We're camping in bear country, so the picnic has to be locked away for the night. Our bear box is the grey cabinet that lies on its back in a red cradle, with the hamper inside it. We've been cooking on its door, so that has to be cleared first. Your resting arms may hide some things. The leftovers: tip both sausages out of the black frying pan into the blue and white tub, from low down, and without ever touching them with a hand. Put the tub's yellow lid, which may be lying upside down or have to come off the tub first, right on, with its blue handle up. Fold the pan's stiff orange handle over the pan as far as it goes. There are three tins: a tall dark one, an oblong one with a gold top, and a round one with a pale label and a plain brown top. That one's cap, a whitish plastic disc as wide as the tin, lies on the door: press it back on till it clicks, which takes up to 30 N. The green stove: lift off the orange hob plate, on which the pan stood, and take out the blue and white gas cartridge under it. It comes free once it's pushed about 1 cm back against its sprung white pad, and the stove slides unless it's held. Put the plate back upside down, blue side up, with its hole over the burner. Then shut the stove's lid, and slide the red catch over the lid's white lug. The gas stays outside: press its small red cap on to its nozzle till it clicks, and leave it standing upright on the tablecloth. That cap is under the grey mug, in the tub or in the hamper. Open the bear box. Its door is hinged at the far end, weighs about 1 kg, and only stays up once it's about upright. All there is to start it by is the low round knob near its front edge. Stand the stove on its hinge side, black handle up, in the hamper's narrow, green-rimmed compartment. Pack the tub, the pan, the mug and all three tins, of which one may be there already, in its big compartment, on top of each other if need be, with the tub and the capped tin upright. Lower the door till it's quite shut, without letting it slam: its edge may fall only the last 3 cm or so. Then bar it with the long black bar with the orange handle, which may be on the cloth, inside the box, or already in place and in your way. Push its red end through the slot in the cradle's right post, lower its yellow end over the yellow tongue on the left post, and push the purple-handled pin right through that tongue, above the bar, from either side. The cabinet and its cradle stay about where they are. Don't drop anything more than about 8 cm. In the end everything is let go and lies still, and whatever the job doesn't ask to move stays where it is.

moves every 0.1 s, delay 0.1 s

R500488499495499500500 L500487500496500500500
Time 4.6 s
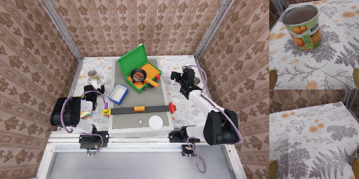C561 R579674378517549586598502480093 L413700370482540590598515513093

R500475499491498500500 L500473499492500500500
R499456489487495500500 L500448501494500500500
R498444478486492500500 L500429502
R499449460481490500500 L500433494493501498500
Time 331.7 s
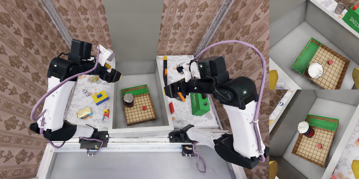C561 R538621320443569544579530554093 L472619338562567542568482429092

L495512472494496507500
L495511476495497506500
L495509478496498505500
L496509478496499505500
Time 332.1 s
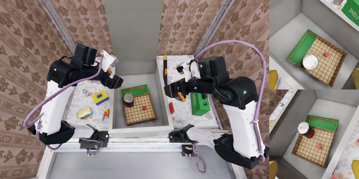C561 R538621320443569545579530554093 L474621331557572539569483430092

L496509480496499504500
L495509482497499504500
L495508482497499504500
L495509482497500504500
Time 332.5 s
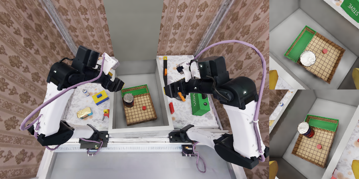C561 R538621320443569545579530554093 L475622328556574538569484429092

L496509483497500504500
L495508486497500503500
L494508488497499503500
L494507490498499503500
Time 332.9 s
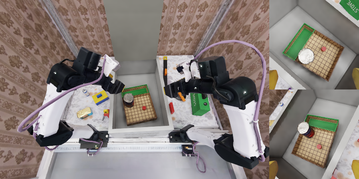C561 R538621320443569545579530554093 L475622326555575536568484429092

L494507490498499502500
L495506490
L495506491
L496504493
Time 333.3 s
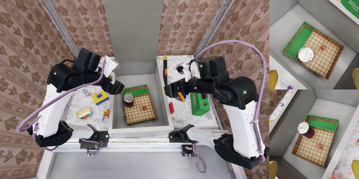C561 R538621320443569545579530554093 L475623325554576536569484429092

L497503496
L499503498
L500502499
hold
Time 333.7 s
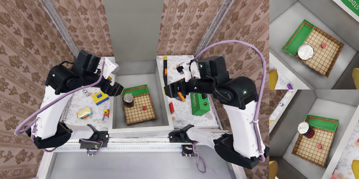C561 R538621320443569545579530554093 L474624323553577536569484430092

hold
hold
R511509502501501499500 L508510500497493501500
R521517503502502497500 L517521500495487503500
R531523504503505496490 L525529502493484504491
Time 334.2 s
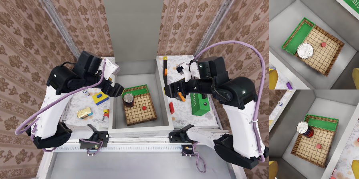C561 R539623321445570545580529552093 L475626321551579534571484431092

R532520502505503496490 L528528509494482503491
R530519501506502496495 L530527516495481502494
R529519502506502496493 L534531517494482503493
R527520502505502496493 L536534516493483504493
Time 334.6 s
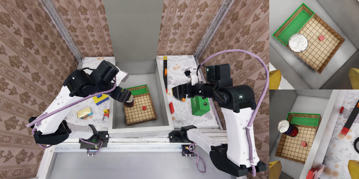C561 R552632323456573552588524541082 L482637318541586531579483442082

R528519502505502496500 L536534515493484504500
R528519502506502496493 L535536513493484503493
R528519503506502496493 L533538512493484504493
R526520503506502496500 L532539511493485504500
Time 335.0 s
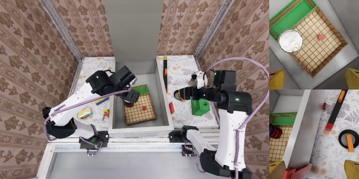C561 R565640325466574558594519530072 L491648319531591527587484454073

R525519503506502496493 L531541511492485504492
R526519504506503496493 L529543510492485505492
R527518505506503495500 L528545509492486505500
R516510504506500496500 L521533508495490503500
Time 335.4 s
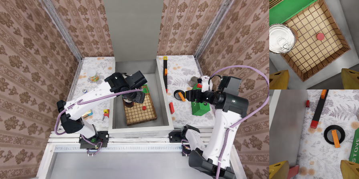C561 R576649326477575562597514519064 L498660320522595521594486468064

R516510505506500496493 L519534507494490503493
R520512505506502496493 L519537507493490504493
R527518505506505496500 L522546506491489506500
R518511504505502497500 L518539504492492505500
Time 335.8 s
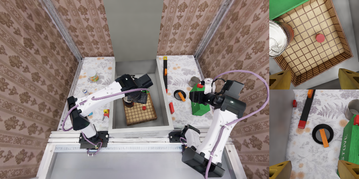C561 R585655327485574565599510511057 L502669321515597517597489478057

R518510506506501496493 L518539503491492504492
R522510507506503495493 L518539502491491503492
R528517506506506496500 L519548502489490505500
R520511505505503496500 L517540501491492504500
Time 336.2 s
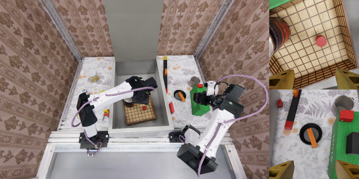C561 R593661328493574567600506503051 L505680322508599511599494487050

R521510506505503496493 L515534501492494503500
R522509507505503496493 L513526501493495502500
R524513506504504497500 L513525501493495502500
R522512506503503497500 L513524502494495502500
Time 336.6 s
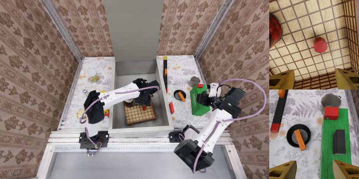C561 R600666329501572569600503495044 L508689322503600505600498494050

R516507505503501497500 L512518503495496501500
R514506505502501498500 L510511503497498500500
R512506503 L509507503498499499500
R511506502501501499500 L508506502
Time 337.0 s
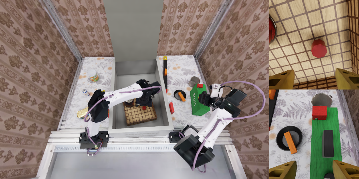C561 R606669330505571570600501491044 L509693322500600502600500496050

R509506501 L507507502
R508507501500500500500 L507506502
R508507501500501500500 L507507502
R508508501 L506506502
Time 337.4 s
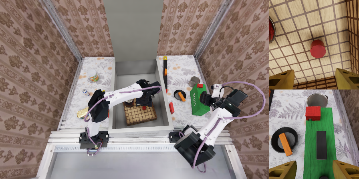C561 R608671331507571570599501489044 L510694322501600502600499497050

R507506500 L503505501
R506504500 L501502501
R503503499
R501503499
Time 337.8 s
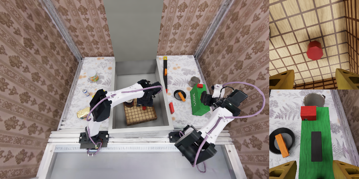C561 R610672331508571570599500488044 L511695322501600501600499497050

R501503499
R500503498
R500502499
R498502500
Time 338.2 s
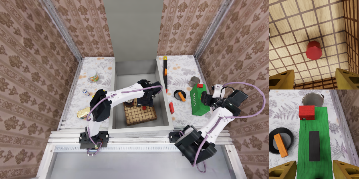C561 R611672331509571570599500487044 L512695322501600501600499497050

R498501500
R497500500
R497500501
R497500501
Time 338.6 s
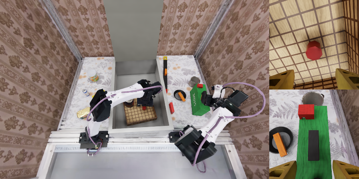C561 R611673331509571570599499488044 L512695322501600501600499497050

R498500500
hold
hold
hold
